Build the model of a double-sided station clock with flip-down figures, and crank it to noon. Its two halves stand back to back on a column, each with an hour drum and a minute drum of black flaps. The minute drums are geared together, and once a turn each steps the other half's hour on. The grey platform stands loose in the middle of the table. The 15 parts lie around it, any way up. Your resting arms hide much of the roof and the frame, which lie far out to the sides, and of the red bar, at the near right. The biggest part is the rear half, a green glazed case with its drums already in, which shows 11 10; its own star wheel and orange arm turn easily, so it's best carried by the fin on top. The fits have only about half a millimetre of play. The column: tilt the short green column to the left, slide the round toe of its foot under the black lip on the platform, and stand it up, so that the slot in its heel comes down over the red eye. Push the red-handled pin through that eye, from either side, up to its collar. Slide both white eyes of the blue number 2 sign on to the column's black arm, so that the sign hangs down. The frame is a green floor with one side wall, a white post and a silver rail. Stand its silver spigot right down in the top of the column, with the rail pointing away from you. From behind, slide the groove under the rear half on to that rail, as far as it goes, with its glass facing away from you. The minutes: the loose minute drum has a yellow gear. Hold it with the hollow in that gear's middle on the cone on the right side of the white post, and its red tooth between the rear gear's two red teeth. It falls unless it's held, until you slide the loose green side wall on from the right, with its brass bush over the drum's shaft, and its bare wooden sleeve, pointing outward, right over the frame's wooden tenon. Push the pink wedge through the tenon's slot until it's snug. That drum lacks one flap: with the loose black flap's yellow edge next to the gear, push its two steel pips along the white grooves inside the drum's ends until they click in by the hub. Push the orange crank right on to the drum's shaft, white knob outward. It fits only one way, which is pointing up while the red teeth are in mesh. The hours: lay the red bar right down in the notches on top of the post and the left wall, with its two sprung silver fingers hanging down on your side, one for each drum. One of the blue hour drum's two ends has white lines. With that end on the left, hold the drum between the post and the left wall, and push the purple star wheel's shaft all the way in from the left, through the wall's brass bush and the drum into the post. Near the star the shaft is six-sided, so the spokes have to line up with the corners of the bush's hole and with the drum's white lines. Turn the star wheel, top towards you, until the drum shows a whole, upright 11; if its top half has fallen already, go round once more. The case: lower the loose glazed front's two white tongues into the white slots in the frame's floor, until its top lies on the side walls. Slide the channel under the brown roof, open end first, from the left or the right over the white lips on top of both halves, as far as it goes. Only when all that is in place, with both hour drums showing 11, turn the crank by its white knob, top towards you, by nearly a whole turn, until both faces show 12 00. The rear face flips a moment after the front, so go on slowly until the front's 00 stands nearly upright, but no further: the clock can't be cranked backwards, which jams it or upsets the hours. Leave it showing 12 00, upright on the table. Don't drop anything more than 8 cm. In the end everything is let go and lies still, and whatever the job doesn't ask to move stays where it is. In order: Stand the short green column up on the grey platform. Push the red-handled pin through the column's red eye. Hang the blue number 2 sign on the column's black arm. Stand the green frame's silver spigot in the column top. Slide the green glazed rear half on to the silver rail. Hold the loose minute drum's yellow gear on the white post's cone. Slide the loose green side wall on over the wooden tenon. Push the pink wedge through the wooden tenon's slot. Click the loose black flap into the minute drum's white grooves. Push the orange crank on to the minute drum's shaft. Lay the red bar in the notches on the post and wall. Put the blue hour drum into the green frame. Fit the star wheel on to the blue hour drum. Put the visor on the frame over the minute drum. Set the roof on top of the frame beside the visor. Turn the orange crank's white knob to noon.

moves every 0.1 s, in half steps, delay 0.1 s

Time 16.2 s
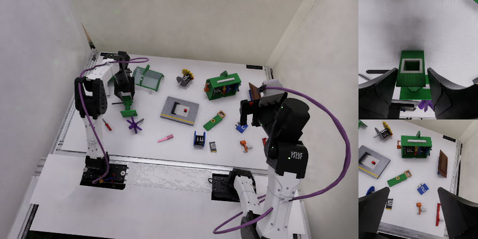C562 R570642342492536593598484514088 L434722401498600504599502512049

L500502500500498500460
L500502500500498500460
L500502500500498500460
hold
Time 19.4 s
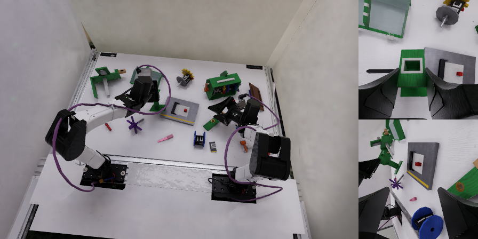C562 R547706374438535570543590493088 L475698394521550584597482487044

R481446510524492511500 L580396508584496462490
R485450505521492506500 L580392503584496462490
R485462499516492504500 L580416501572496458490
R489470496514492503500 L573440499558494457490
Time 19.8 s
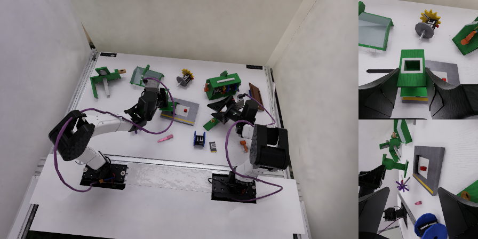C562 R546704377436528571537593497088 L487695391527522594595479477044

R491474497510492502500 L561452496548494456490
R493482495508494501500 L544458501533494456490
R495490496 L531458503524494458490
L521460506515496459490
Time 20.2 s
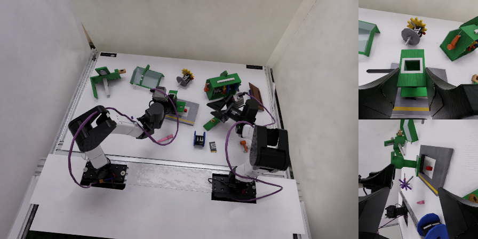C562 R544701376433524570536593503088 L497697389529508595593475474044

L519466505512496462490
R502504501 L520474503508500465490
R502504501 L523480502507500469490
R502504501 L523480502506502470490
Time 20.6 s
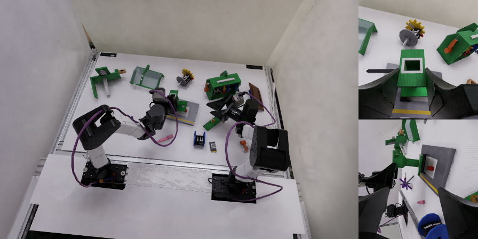C562 R544700376432523570536593504088 L498698389527506596592468476044

R502504501 L525480501506502470490
R502504501 L525478501508502471490
R502504501 L523478502508502473490
R502504501 L523478502508502477490
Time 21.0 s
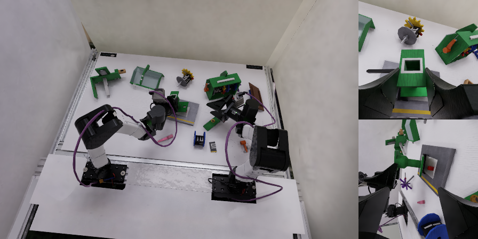C562 R544700376432523570536593504088 L498699389527506596590463477044

R502504501 L521478501507502479490
R502504501 L521478501509502482490
R502504501 L521478501509502482490
R502504501 L521478501509502482490
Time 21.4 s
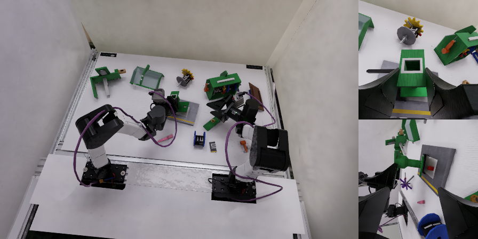C562 R544700376432523570536593504088 L499699389527506596589461477044

R502504501 L518476502508502484490
R502504501 L514476503507502486490
R502504501 L509476503506502489490
R502504501 L505470504508502490490
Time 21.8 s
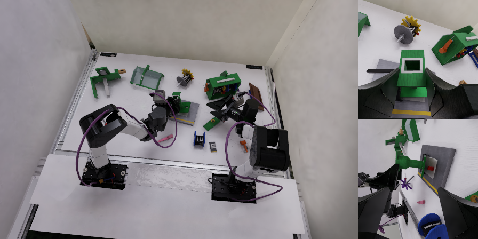C562 R544700376432523570536593504088 L501701388528505596588459477044

L504468506508500490490
L502472505507500492490
L501480504504500495490
L497490503
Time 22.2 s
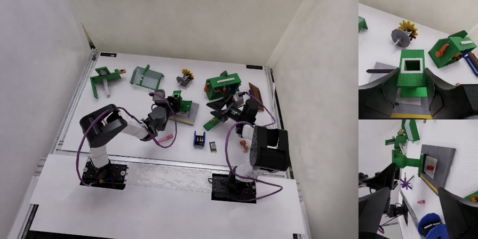C562 R544701376432523570536593504088 L501697389528501596586456475044

L495498502
L495498502
L496498501
hold
hold
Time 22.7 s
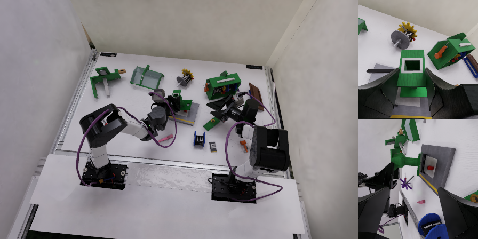C562 R544701376432523570536593504088 L501697389527500596586455475044

hold
L498504499
L496512499495504502490
L497520497492504504490
L495526496492506505490
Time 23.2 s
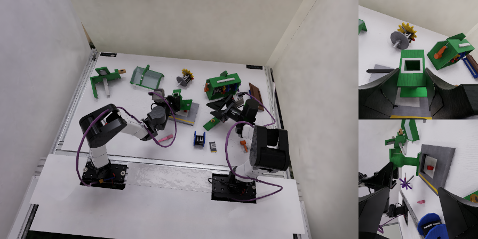C562 R544701376432523570536593503088 L501697390528500596586455475044

L496530492490506505490
L496536492490506505490
L495538492490504505490
L493540491492502504490
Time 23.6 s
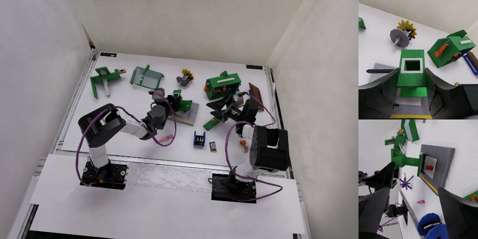C562 R544701376432523570536593503088 L501698390530502595586456474044

L493538491492502504490
L492536493492500504490
L494532494495500502490
L491532495494500504490
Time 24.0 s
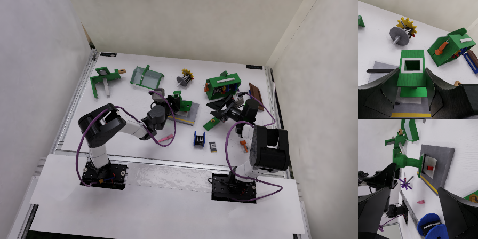C562 R544701376432523570536593503088 L501699390531503595585455473044

L492532493494500504490
L492532493494500504490
L493528495495500502490
L497522497
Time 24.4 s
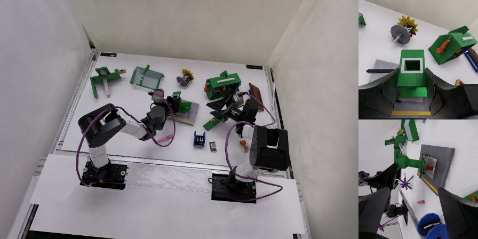C562 R544701376432524570536593503088 L501700389531505595586456474044

L500516500
L500512500
L500510500
L498510499
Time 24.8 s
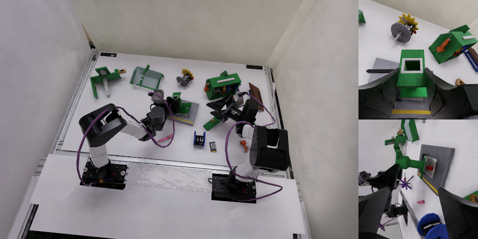C562 R544701376432524570536593503088 L501701389532505595585455474044

L500500500500500500490
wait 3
L501506498
L501512496499500504490
L502512494
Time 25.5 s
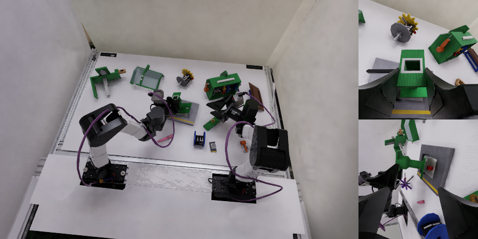C562 R544701376432524570536593503088 L501701389532504595585454474044

L500500500500500500490
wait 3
L501506498499500502490
L501512496498498506490
L501512496
L501512496
L502512494
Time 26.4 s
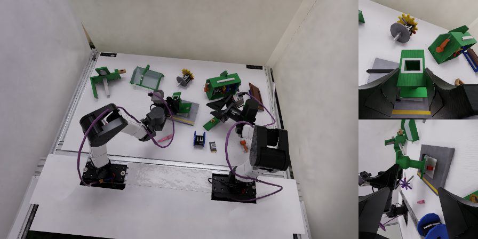C562 R544701376432524570536593503088 L501702389532504595585454474044

L501506496
L501502496
L501502496
L501502496
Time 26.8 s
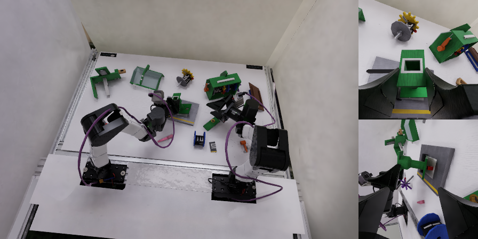C562 R544701376432524570536593503088 L501703389531505595585455474044

hold
hold
hold
L497502501
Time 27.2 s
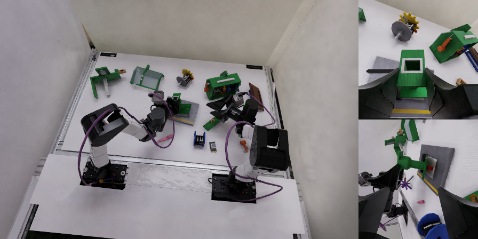C562 R544701376432524570536593503088 L501703388531505595585455475044

L493504502500500506490
L490504503501498509490
L488504504500498511490
L483506505502498513490
L478506507502498513490
L476508508501496515490
L473508509501496515490
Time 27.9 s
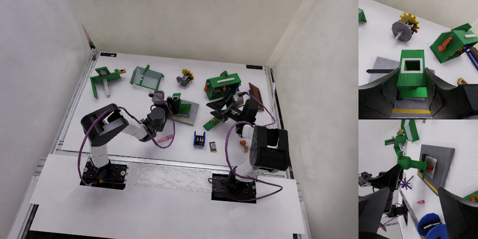C562 R544701376432524570536593503088 L501702388531505595586456474044

L473508509502496513490
L474508508500496513490
L474510508500496511490
L474510508498496510490
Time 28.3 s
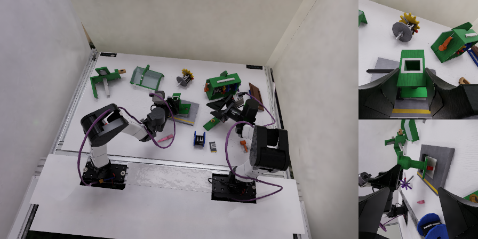C562 R544701376432524570536593503088 L500702388531505595587458474044

L474510508498496510490
L474510508498496510490
L476510508499496508490
L483510505500496506490
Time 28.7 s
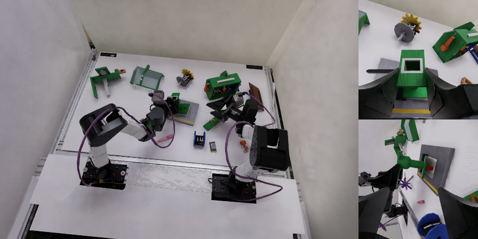C562 R544701376432524570536593503088 L499702389530505595588460474044

L490508503
L490508503
L490508503
L490508503
L497508501500498511490
L503510499503498516490
L505510498503496520490
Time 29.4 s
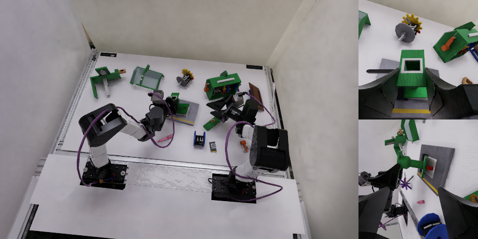C562 R544701376432524570536593503088 L499702389531505595588460474044

L510510497504496525490
L512510496505494527490
L512510496505494527490
L514512497506492525490
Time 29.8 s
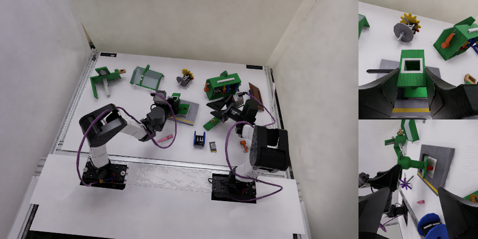C562 R544701376432524570536593503088 L500702388533505594590467471044

L514512497506492525490
L514512497506492525490
L517512495507494528490
L521512495508494531490
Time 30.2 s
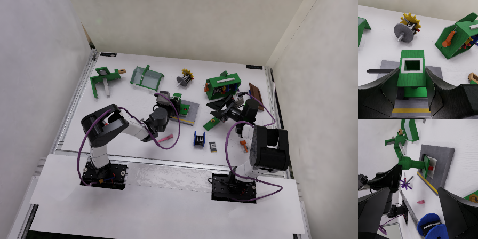C562 R544701376432524570536593503088 L502702388531505595592473471044

L522512493507496532490
L522514493506496530490
L521514495506496530490
L519514494505496527490
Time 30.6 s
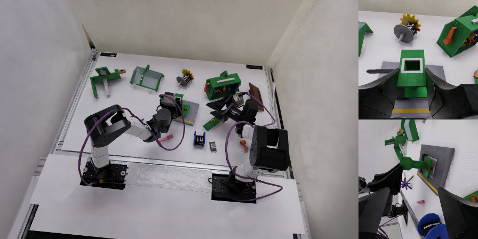C562 R544701376432524570536593503088 L504702387530505595594484471044

L522514493507498528490
L522514493505498527490
L522514493505498527490
L517514495505498523490
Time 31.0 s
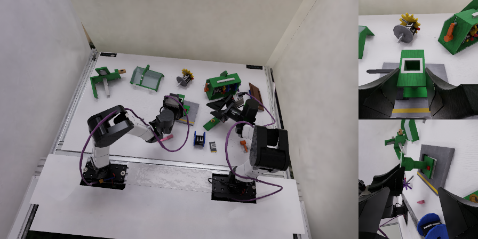C562 R544701376432524570536593503088 L506703387530505595595493471044

L512512496502498518490
L510512497502498513490
L510512497502498511490
L510512497502498511490
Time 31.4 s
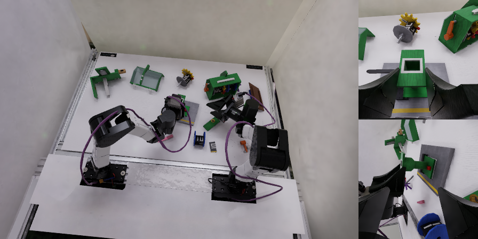C562 R544701376432524570536593503088 L507703386529505595596496471044

L510512497502498511490
L507510498501498509490
L503508499
L500508500
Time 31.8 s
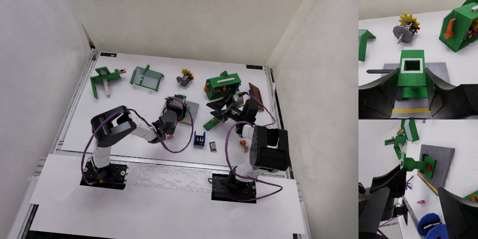C562 R544701376432524570536593503088 L508703386529505596596501471044

L500508500
L500508500
L500508500
L501508498
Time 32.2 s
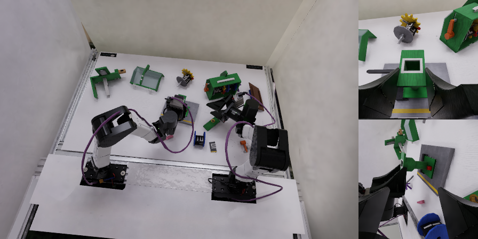C562 R544701376432524570536593503088 L508703386528504596596501472044

L501508498
L501508498
L500508500
L501508498
L501508498
L500504500
L500500500500500500490
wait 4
L500500500500500500517
L500500500500500500517
L500500500500500500516
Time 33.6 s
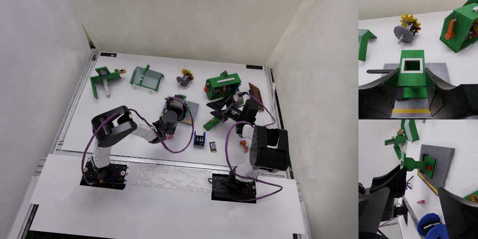C562 R544701376432524570536593503088 L507704386527505596596503473051

L507484498502502490500
L511466500504504482500
L513466500505504481500
L513466500504504482500
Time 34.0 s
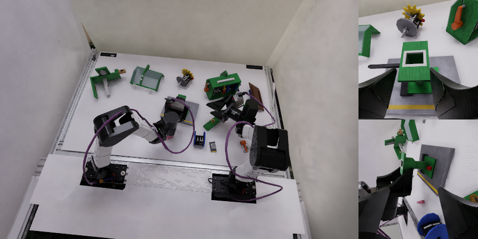C562 R544701376432524570536593503088 L506708386526509596596509474060

L511468500504504482500
L509472499503504486500
L502476482502502488500
L495484466502502494500
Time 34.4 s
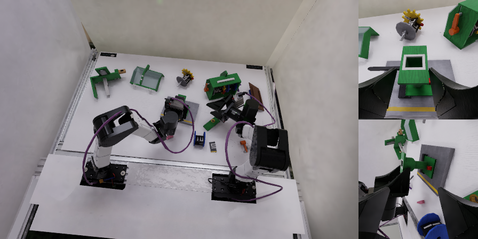C562 R544701376432524570536593503088 L507705386526506596596504474060

L489498449
L488506440
L488510455
L490508475
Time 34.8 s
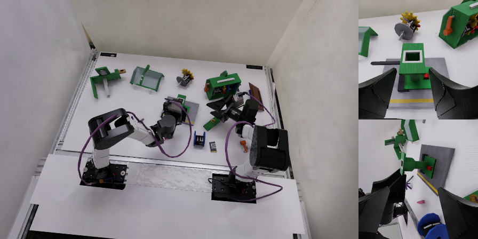C562 R544701376432524570536593503088 L506703380529504596596501471060

L461500484491488501500
L433498478485482501500
L409494469478476501500
L426502475482480504500
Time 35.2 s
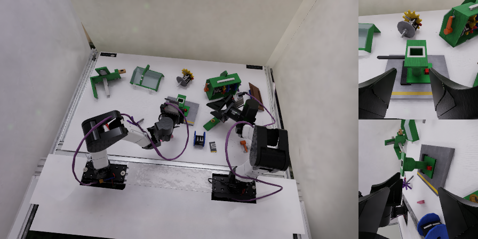C562 R544701376432524570536593503088 L502700377527505596596496474060

L421522476478478509500
L413542475471478515500
L395548473468476518500
L412538479473478516500
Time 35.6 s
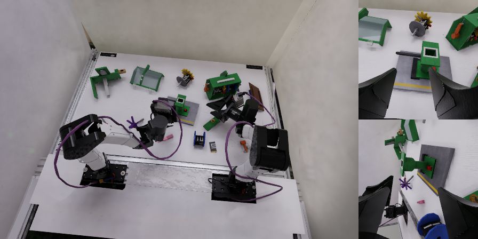C562 R544701376432524570536593503088 L492695374519511597598488482060

L405540487473476516474
L398554489469476521474
L385554488467474522481
L405546487472478520500
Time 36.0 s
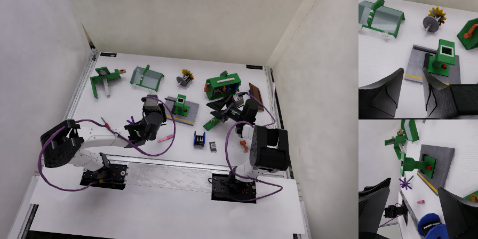C562 R544701376432524570536593503088 L481693372511520597598484493034

L405548485470480519500
L403554486467480520500
L391550489464478517500
L415540488471484515500
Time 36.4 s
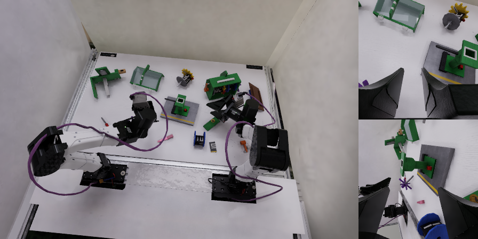C562 R544701376432524570536593503088 L468695372500530595598483505034

L418540485469484514500
L416542485467484514500
L400540487464480512500
L422528487471486511500
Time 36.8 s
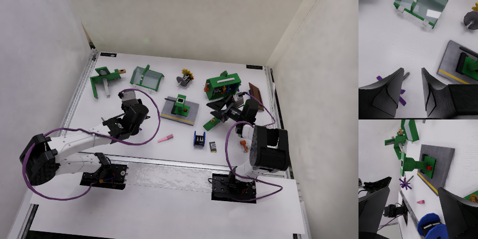C562 R544701376432524570536593503088 L455697372490540591597484517034

L426526486469488508500
L425530484468488507500
L407530486466482507500
L429526485469488508500
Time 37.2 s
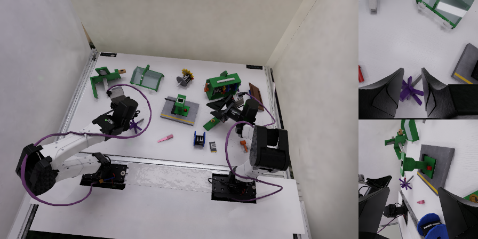C562 R544701376432524570536593503088 L442699372482549585594485529034

L434528483468488507500
L433534480466488507500
L416538480464484506500
L415552470462482505500
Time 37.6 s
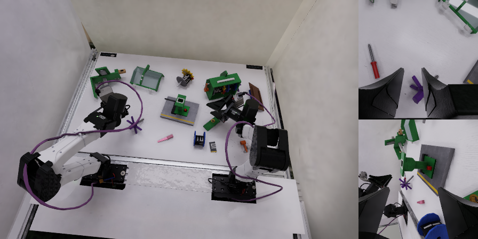C562 R544701376432524570536593503088 L430701372474558578590485541034

L427560461460482505500
L442566456463484504500
L461558460466492505500
L469564457468492506500
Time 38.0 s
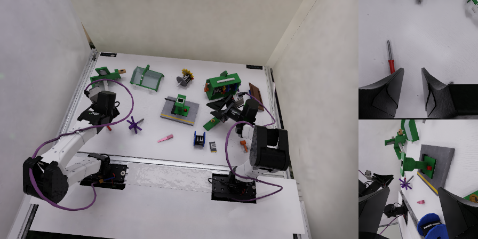C562 R544701376432524570536593503088 L419705370467565568584487553034

L474566454468492506500
L472570454468490506500
L473564456470490506500
L476558460473492505500
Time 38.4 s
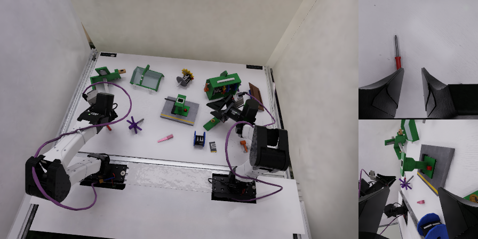C562 R544701376432524570536593503088 L416710367464570562581490558034

L479552463475492506500
L479548463476494506500
L481546463476494506500
L481544465476494506500
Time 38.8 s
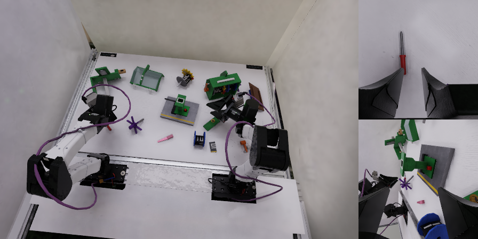C562 R544701376432524570536593503088 L414713365462572558579492561034

L482542468479494505500
L484540469479494505500
L487536470481496506500
L490530475481498506500
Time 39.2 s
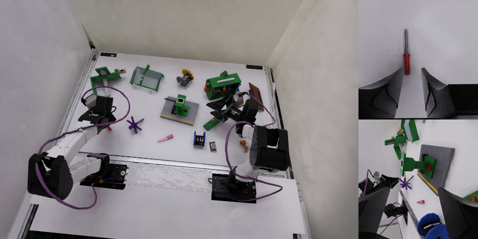C562 R544701376432524570536593503088 L413716364461573555577494563034

L492528476483500507500
L492528476483500507500
L492526476483500507500
L491524478483500505500
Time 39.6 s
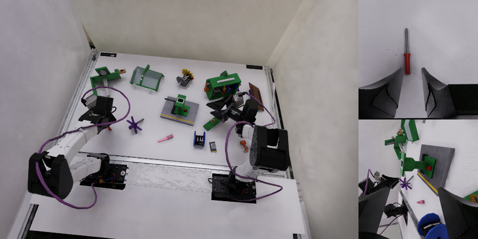C562 R544701376432524570536593503088 L413717363461574554577495563034

L492516480488500504500
L494508487492500504500
L496502492
L497500497
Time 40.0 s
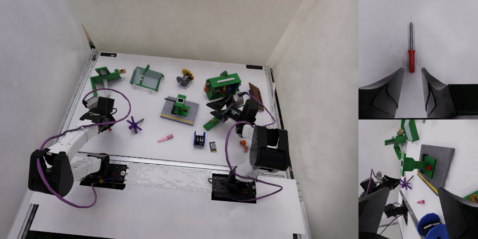C562 R544701376432524570536593503088 L412719361460577550577499564034

hold
hold
L497498503
L497498501
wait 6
